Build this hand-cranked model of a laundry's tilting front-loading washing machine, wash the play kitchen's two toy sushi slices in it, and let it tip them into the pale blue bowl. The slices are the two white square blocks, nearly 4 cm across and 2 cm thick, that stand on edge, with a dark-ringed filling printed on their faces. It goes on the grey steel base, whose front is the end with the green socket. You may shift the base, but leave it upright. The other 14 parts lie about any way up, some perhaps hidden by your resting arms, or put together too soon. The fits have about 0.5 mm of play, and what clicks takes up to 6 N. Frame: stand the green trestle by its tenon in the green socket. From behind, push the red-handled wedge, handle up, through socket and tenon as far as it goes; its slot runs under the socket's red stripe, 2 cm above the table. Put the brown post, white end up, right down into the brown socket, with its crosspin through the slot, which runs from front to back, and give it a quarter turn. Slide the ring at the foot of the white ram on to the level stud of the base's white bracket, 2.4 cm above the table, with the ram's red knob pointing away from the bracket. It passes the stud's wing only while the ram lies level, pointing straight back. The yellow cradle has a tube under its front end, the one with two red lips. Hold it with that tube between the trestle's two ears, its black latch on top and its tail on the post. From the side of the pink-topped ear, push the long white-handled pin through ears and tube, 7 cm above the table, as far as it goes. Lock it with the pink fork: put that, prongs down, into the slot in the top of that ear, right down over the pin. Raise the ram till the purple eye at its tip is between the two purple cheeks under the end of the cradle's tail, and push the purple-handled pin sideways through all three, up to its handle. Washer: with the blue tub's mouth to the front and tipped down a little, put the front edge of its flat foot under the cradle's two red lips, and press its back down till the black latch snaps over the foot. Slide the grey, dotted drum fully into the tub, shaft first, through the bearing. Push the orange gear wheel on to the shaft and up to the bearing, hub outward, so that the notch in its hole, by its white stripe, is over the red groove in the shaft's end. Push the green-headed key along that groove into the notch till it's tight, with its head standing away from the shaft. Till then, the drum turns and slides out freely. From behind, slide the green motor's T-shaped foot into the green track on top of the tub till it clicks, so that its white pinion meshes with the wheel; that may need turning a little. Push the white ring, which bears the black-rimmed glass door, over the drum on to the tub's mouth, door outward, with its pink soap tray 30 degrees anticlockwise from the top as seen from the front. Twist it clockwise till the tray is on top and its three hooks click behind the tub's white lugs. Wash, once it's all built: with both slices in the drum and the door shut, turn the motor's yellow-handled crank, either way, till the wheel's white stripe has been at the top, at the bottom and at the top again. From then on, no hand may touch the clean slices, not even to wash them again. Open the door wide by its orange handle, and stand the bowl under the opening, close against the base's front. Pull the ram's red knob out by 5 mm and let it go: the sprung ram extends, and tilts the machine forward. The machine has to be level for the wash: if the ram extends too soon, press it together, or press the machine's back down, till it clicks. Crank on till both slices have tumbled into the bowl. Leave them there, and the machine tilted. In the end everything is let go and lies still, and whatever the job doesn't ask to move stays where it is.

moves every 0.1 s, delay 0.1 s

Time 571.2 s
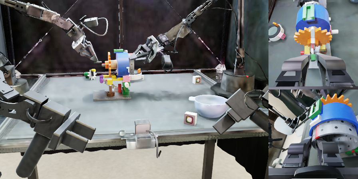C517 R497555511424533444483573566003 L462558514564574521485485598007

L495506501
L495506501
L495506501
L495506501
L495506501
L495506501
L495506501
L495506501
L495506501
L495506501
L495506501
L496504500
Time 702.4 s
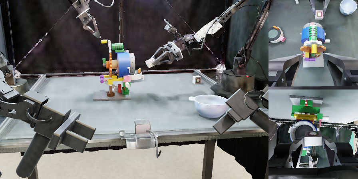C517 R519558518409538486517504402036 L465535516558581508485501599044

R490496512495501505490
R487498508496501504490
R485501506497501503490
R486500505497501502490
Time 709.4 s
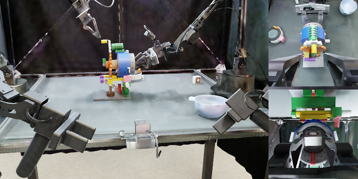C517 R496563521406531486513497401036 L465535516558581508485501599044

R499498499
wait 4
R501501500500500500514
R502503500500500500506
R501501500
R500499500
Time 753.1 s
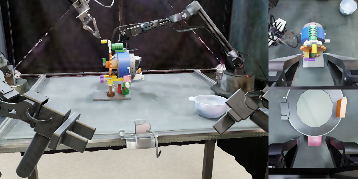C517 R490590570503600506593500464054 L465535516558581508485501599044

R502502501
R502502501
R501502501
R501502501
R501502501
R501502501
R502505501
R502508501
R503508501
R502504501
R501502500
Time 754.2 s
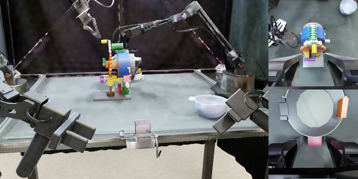C517 R490591570502600506593500464054 L465535516558581508485501599044

R501501501
hold
hold
hold
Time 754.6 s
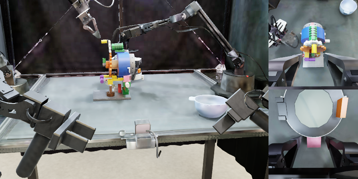C517 R491591570503600506593499464054 L465535516558581508485501599044

hold
hold
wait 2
R501501501500500500460
R500500501500500500460
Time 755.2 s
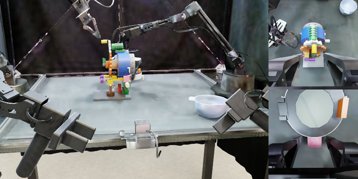C517 R491591570503600506593499464048 L465535516558581508485501599044

R501501501500500500460
R501500501500500500473
R501500500500500500473
R501500500500500500473
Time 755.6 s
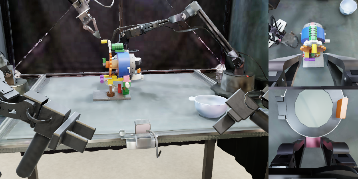C517 R491591570503600506593499464028 L465535516558581508485501599044

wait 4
R503488503
R505477505
R513460505501503503490
R518444507503505508490
R527443502505508513490
R533450498506510515490
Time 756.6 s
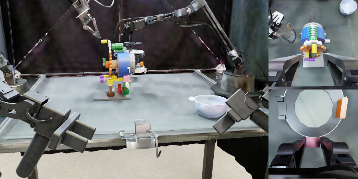C517 R495580571500600508592503460028 L465535516558581508485501599044

R534456495507510516490
R534459494507510517490
R533465494506509517490
R531468494506509518490
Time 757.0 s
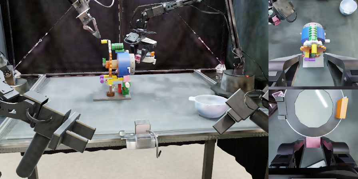C517 R506564569482597517583524450028 L465535516558581508485501599044

R527473492505508518490
R523477489504507519490
R517484485503505519490
R513489482503505519490
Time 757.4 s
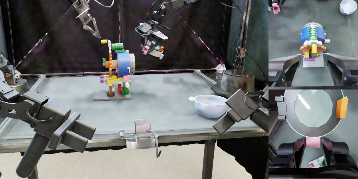C517 R515554567462589525570546445028 L465535516558581508485501599044

R508495477501503519490
R504498473501501519490
R500500470499500520490
R499501469498499519490
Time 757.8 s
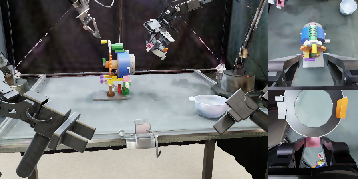C517 R518549559441575530551564443028 L465535516558581508485501599044

R498502470497498518490
R498502470496498518490
R499504470495498518490
R499504470494497518490
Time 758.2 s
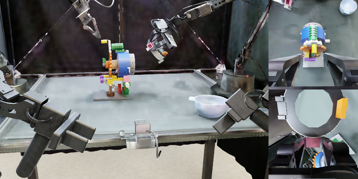C517 R518548551426561528537571441028 L465535516558581508485501599044

R499505469493495517490
R499505468491495517490
R499506467489494516490
R499506467488493516490
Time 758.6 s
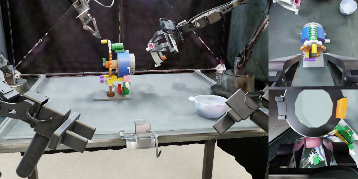C517 R518547541413545521522573435028 L465535516558581508485501599044

R500508467488492514490
R501507467487492514490
R501506467486492513490
R501506468485492512490
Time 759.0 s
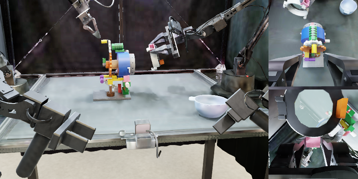C517 R518546531404528509513567427028 L465535516558581508485501599044

R501506469485491511490
R501506471485491510490
R501508480490494505490
R497506483492495504490
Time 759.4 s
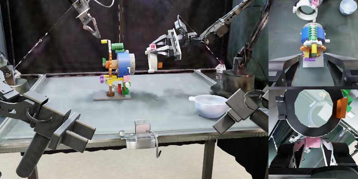C517 R519545522401513497510556418028 L465535516558581508485501599044

R495506484492495503490
R495505486492495502490
R493507490495497500490
R491507492497498500490
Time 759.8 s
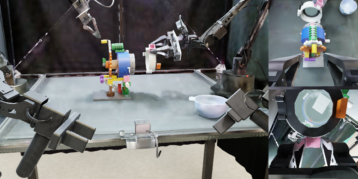C517 R517544517401508491511550414028 L465535516558581508485501599044

R490505493
R489503495
R489504496
R492504496
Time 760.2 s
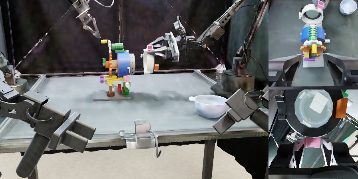C517 R515545516401507490512548413028 L465535516558581508485501599044

R493504497
R494503496
R496504497
R497504497
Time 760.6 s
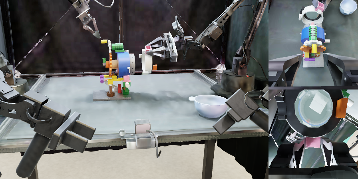C517 R513545516401507491512548413028 L465535516558581508485501599044

R498504497
R498504497
R498505497
R498504497
R498504497
R498505497
R498505497
R498505497
R498504497
R498505497
R498504497
R498505497
R498504497
R498503497
R498501499
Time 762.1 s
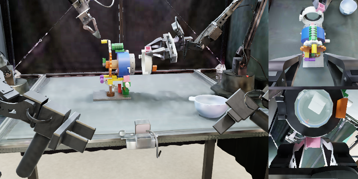C517 R513546515401507490512548413028 L465535516558581508485501599044

R499501500
hold
hold
hold
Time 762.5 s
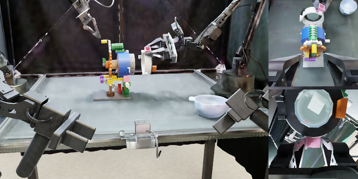C517 R513546515401507490512548413028 L465535516558581508485501599044

R495500499 L503505500
R491500499 L506510499500499501500
R489500499501499500490 L508512499
R489502499 L508514498
R493501499 L506510499
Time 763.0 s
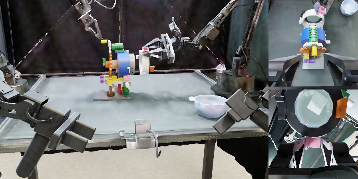C517 R509547515401508489513548414028 L468537516558581508484501599044

R493501499 L504510499
R493501499 L504510499
R493500499 L504509499
R494500499 L503508499
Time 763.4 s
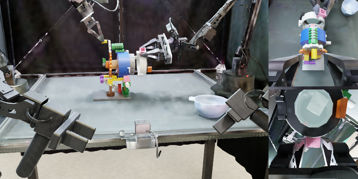C517 R507547515401508489513549414028 L469539516558581508484501599044

R493499499 L503508499
R494499498 L502506499
R495499499 L501504499
R498500499 L500503499
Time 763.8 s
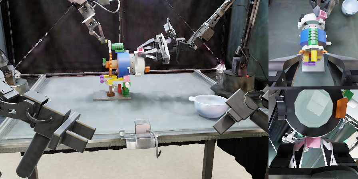C517 R505547514401508489513549414028 L470540516558581508484501599044

L500503499
L500502499
L500502499
L500502499
L500502499
L500502499
L500502499
L500502499
L500502499
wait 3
L499501500501500500460
L500500499501500499460
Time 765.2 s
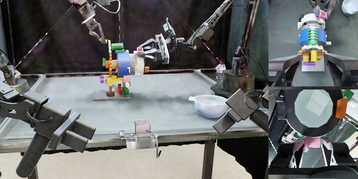C517 R505547514401508489513549414028 L470540516557582508484501599037

L500501499500500500471
L499500499500500500490
L499500500500500500490
L499500500500500500490
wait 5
R497501500
R495501500500500501490
R493502499
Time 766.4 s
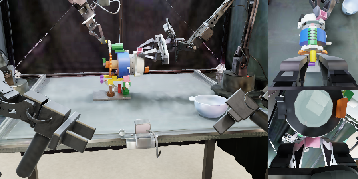C517 R504547514401508489513549414028 L470540516557581509484501599011

R493501499
R493500499
R493500500
R493501499
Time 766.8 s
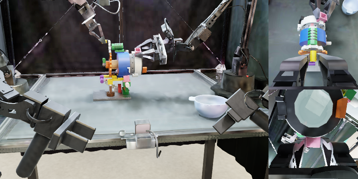C517 R502547514401507489513549414028 L470540516557581509484501599011

R493501500
R493501499
R493501500
R493501499
